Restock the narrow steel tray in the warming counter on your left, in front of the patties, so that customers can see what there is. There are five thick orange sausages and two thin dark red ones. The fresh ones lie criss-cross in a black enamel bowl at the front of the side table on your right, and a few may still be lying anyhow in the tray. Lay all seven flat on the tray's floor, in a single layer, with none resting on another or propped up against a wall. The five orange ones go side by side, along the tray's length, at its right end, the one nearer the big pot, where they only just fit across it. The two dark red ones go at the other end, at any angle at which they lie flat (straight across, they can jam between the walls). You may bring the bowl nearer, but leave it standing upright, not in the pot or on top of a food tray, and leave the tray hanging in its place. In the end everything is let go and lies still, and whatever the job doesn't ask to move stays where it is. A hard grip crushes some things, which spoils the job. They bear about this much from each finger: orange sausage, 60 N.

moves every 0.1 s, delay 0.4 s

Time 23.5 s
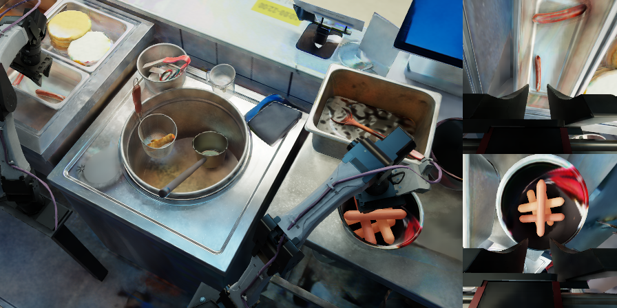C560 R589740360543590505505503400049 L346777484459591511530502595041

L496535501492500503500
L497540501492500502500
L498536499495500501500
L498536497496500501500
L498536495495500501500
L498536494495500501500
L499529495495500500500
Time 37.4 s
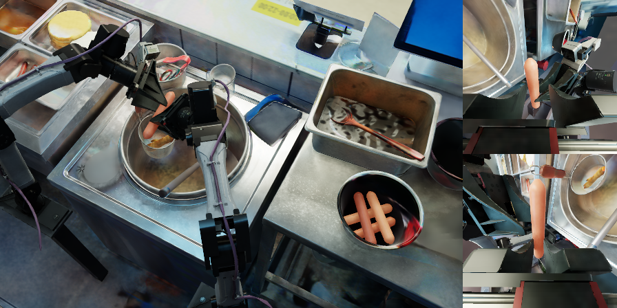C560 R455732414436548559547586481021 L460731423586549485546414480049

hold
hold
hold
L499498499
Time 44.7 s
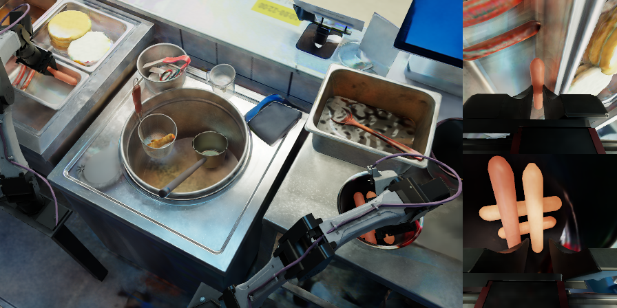C560 R605769350506596527597488519046 L348792503495595532544473586019

R497492505 L505508491496501500490
R498491504 L503508491496500499490
R498491502 L503507492
R499491501 L503504495
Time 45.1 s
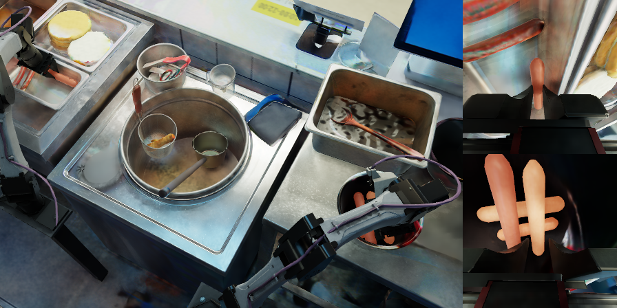C560 R605770351506596527597488520046 L348793502495595531544474586019

R500493500 L502502498
R500497501 L502500499
hold
hold
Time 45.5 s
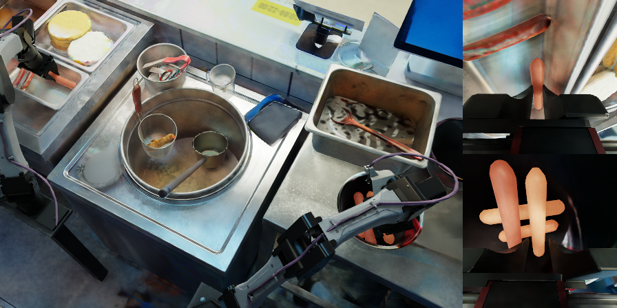C560 R605768351508596527597487520046 L348795500496596528543476587019

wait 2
R500501500500500501460 L501499500501501500514
R500500500500500501460 L501499500501501500513
R501500500500500500473 L501498501501501500510
R501500500500500500480 L501496502
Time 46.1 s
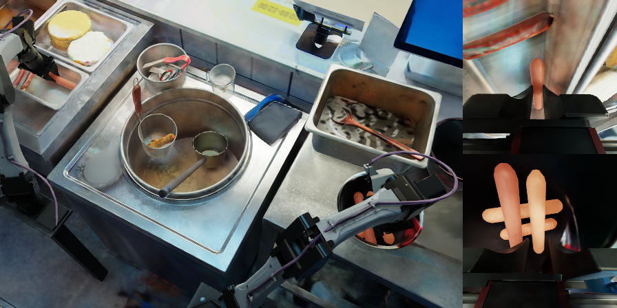C560 R604767351508596527597486520046 L348795500496596528543477587019

R501499500500500500480 L501486503
R501499500500500500480 L501477503
R499480500 L500465505
R496461500 L500455511505500501500
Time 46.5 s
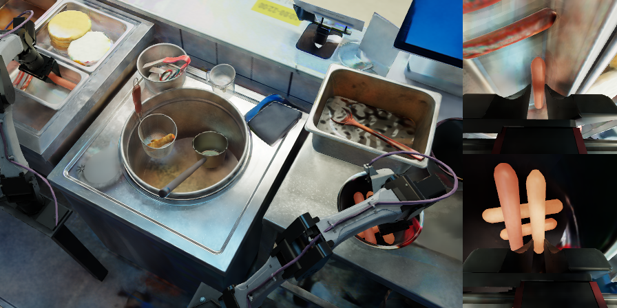C560 R604767351508596527597486520020 L348796500496596527543477587031

R500440502505500491490 L502440509506500500500
R502434504509500483490 L504429505506501500500
R492432504511500480490 L516425493509508496500
R482419505513500477490 L527426483512514492500
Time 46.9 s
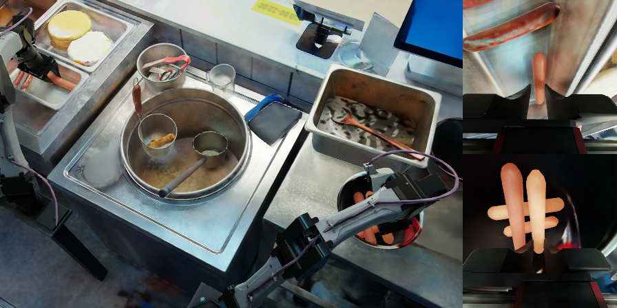C560 R602760350508596526597487520020 L349791498496597524544480588031

R458434515512503488490 L539431468511520488506
R438462522508505504490 L545436460511524486506
R429491529506506516490 L548444453509526485505
R430502530507508518490 L549449452508526485500
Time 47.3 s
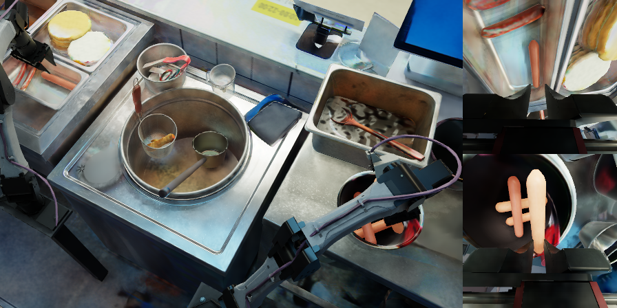C560 R602740352526590536592466518020 L352773495500597525547478586031

R427502528508509519490 L549451452508526484500
R421499527509509522490 L550451451509527484500
R420499528509509525490 L552453450509527484500
R419502529508509528490 L554454450509527483500
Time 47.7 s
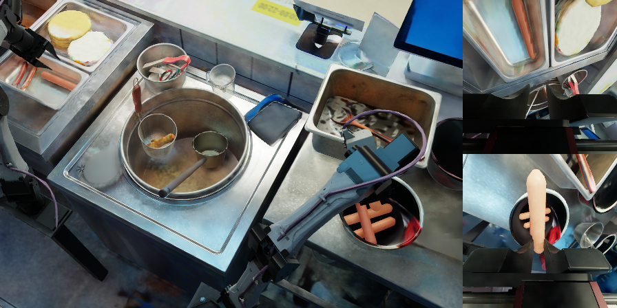C560 R581731361521589541594471515020 L366756482519593531560464571038

R418504529506508531490 L557459450509527483506
R416504529504508533490 L559463450508527483506
R416502529501508534490 L561467450507526483505
R415501528499508535490 L562470451507526482500
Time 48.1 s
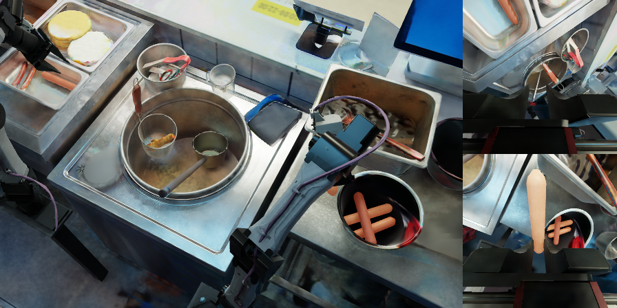C560 R557729371506588547599489508020 L382742467541587529570450552038

R415501528495508535490 L563475454507525482500
R416504529491508536490 L564478454506524482500
R418506532490509535490 L564481454504523483500
R420506535489510533490 L563482453502522484500
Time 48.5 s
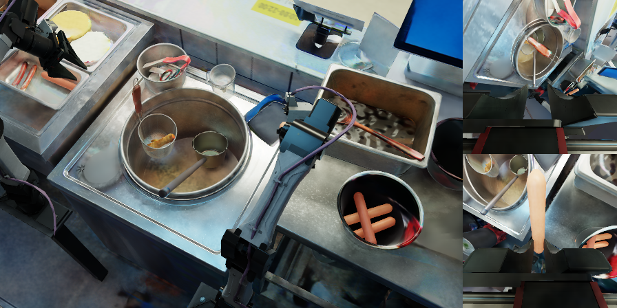C560 R531730382483585549598517504020 L403734453560577520572436527045

R419505532491510532490 L561484454502521484506
R419506530491509532490 L560484454501521485506
R419507527491509532490 L553490459500517488500
R419503524491509532490 L547496466499514490500
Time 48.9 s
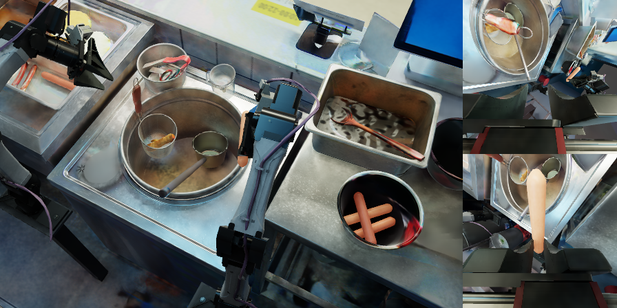C560 R505729392461579547589545498020 L426730440576565507565424502045

R420501520491509531490 L539510477496508496500
R423497517491508530490 L535519482495503500500
R437496510491507526490 L530520487496500501500
R452496505491506521490 L526519491497498501500
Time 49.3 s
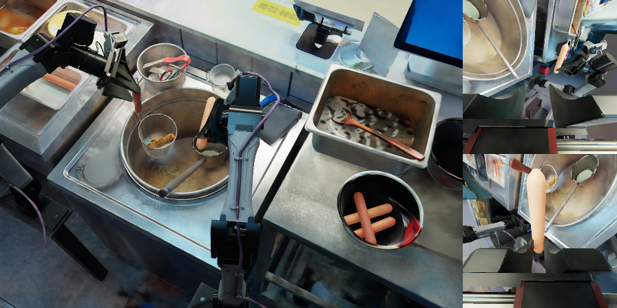C560 R479732405444566550573568493020 L446726427585552494550415483050

R475499500491504514490 L516513498498497502500
R489499497493503508490 L507509502498497502500
R497500497496501504490 L502504504499498501500
R498501498498500503490 L501502504
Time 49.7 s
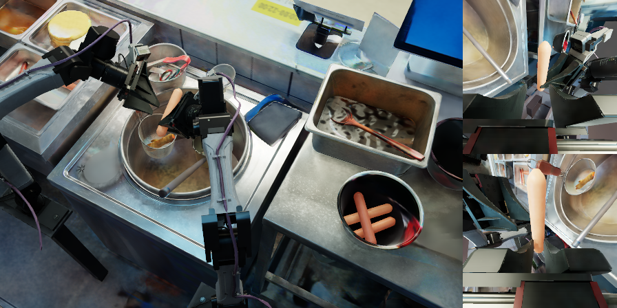C560 R456732413431551552552584486020 L458732421586550488548414483050

R498502498 L501502504
R498502497 L501502504
R499501497 L501502503
R499499497 L500501503
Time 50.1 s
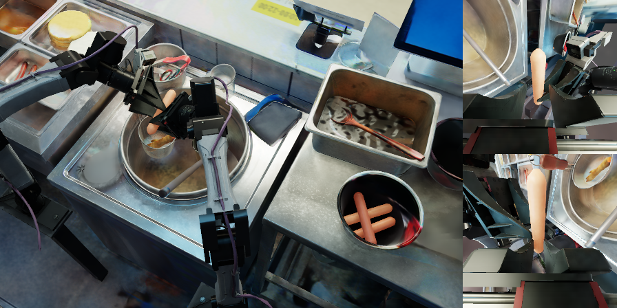C560 R455732413431550552548586481020 L459733420585551488549414485050

R499497498 L500501502
R500498498
R500497499
R500497499
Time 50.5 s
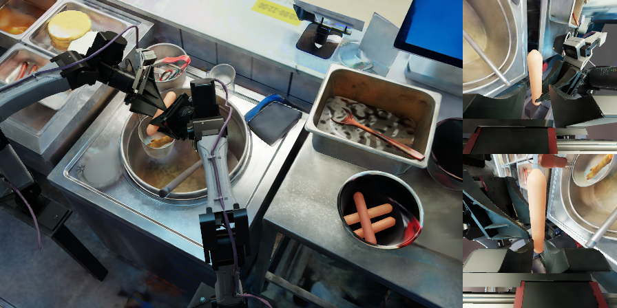C560 R455733413430550551547586480020 L459733421585551488549414485050

R500497499
R501498500
R500499500
hold
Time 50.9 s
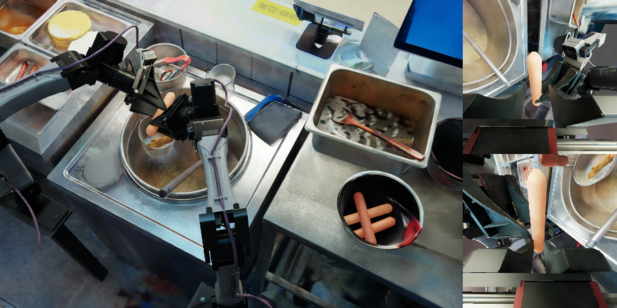C560 R454733412430550551547586480020 L459733421585551488549414485050

hold
R501500500 L499500500500500500460
L499500500500500500460
L499499500500500500467
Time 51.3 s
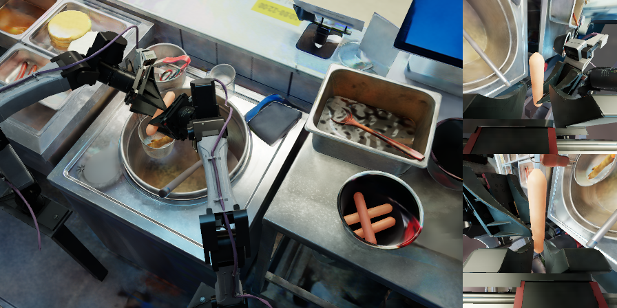C560 R454732412430549551547586481020 L459733421585551488549414485050

L499499500500500500480
R501500500500500499522 L499499500500500500480
R501500500500500499522 L498499500500500500481
R516492490500500499519 L482494509
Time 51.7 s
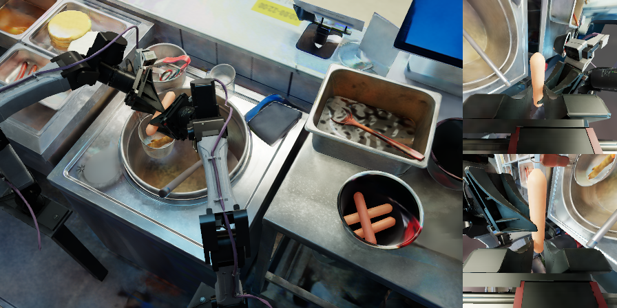C560 R454732412430549551547586481020 L459733421585551488549414485020

R530484481 L465489518
R551483474502498493500 L444486529499493506490
R567486474503497487500 L434479532500488509490
R574492478506494481500 L431470534503485511490
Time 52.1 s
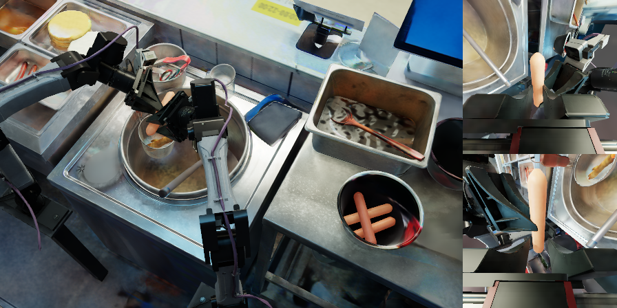C560 R455732411430550550547586481041 L458734421585552488551415486020

R575495481509491479500 L431468538506483511490
R576500482510490477500 L430474540507482514490
R577507485509489476500 L429483541505481517490
R579513487510490474500 L430493544504480519490
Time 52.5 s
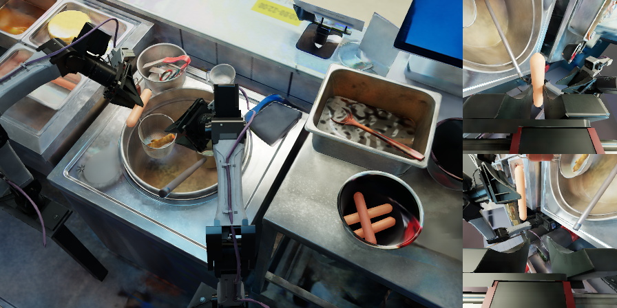C560 R474728399435560546555579474041 L437737432574567492567426507020

R583516488512490472500 L429504546502480521490
R585516485512492470500 L428514545502479522490
R585514482512492468500 L428518544502479523490
R584512478508493467505 L428524540500478525490
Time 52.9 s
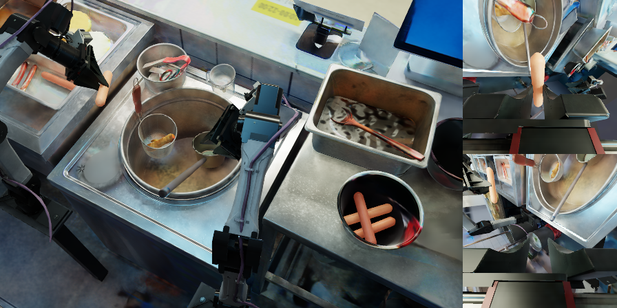C560 R497724390445569547571568484041 L412732444560580506576441526020

R583509473505493467505 L429529538498477526490
R584506471503494466500 L430537535495477527490
R585505471501495465500 L432541534492475527490
R584508470497495468500 L433544535492475527490
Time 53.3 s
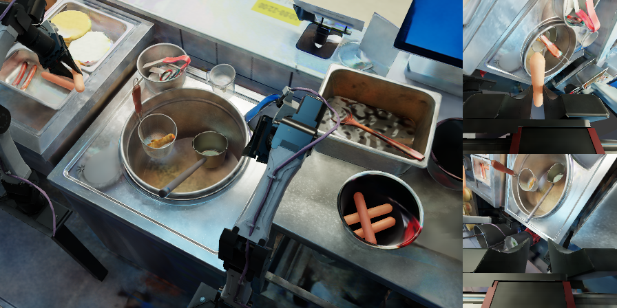C560 R523728384463575555588547495043 L390739458536592515579461547020

R584510470493495470500 L433545535494474527490
R586516471490495473500 L433543535496474528490
R587525472486496477500 L433541532496474528490
R586532472485496482500 L442534527497478524490
